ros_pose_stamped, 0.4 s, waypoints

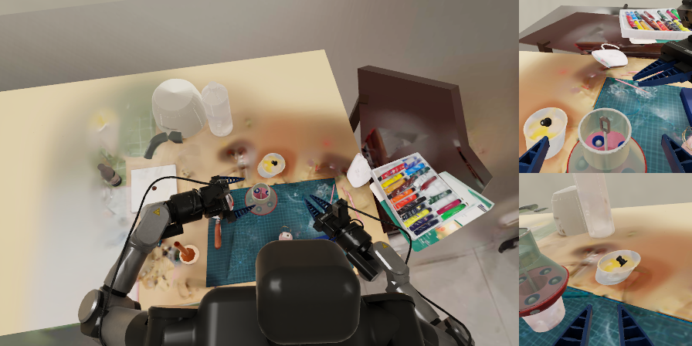R 394 -132 102, 77 61 -19, 58 -79 -17, 20. L 393 74 190, 33 -89 -30, -94 -34 -2, 88. Camera 19 37 1217, 39 -1 -92, -3 -100 -1
right_pose: {position: {x: 0.3941, y: -0.1322, z: 0.1022}, orientation: {x: -0.749, y: -0.187, z: -0.580, w: 0.260}}
right_gripper: {position: 0.0202}
left_pose: {position: {x: 0.3927, y: 0.0743, z: 0.1897}, orientation: {x: 0.658, y: -0.466, z: 0.489, w: 0.333}}
left_gripper: {position: 0.0882}

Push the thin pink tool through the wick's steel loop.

right_pose: {position: {x: 0.3771, y: -0.1684, z: 0.0702}, orientation: {x: -0.849, y: -0.032, z: -0.515, w: 0.110}}
right_gripper: {position: 0.0198}
left_pose: {position: {x: 0.3828, y: 0.1008, z: 0.2001}, orientation: {x: 0.658, y: -0.466, z: 0.490, w: 0.332}}
left_gripper: {position: 0.0884}
